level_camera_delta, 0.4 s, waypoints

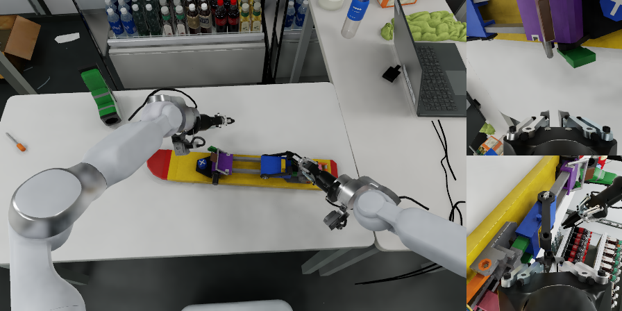R 167 818 435, -58 32 75, -43 -90 5, 15. L -7 839 568, 61 64 46, -78 58 23, 14. Camera 896, 0 88 47, 100 0 0

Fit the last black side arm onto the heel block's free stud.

R499500501500500500512 L500501500500500500516
